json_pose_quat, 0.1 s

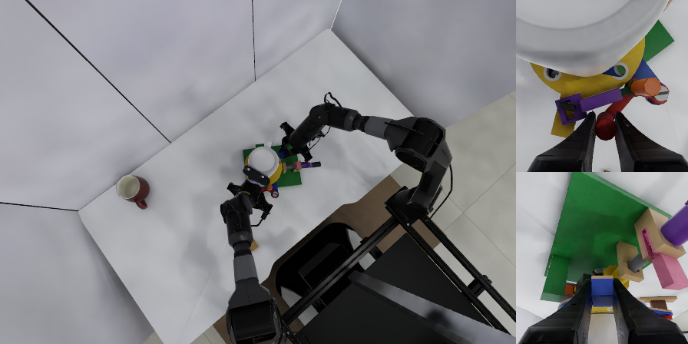R 379 -92 90, 5 51 -86, -100 9 0, 18. L 337 74 112, 12 -35 -93, -93 -37 2, 18. Camera 240 140 1022, 15 -12 -98, -63 -78 0
{"right": {"position": [0.379, -0.092, 0.090], "rotation": [0.196, -0.651, 0.712, 0.178], "gripper": 0.018}, "left": {"position": [0.337, 0.074, 0.112], "rotation": [0.115, 0.814, -0.549, 0.148], "gripper": 0.018}}

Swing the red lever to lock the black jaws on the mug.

{"right": {"rotation": [0.198, -0.657, 0.706, 0.175], "gripper": 0.004}, "left": {"position": [0.335, 0.076, 0.113], "rotation": [0.115, 0.816, -0.547, 0.149], "gripper": 0.033}}
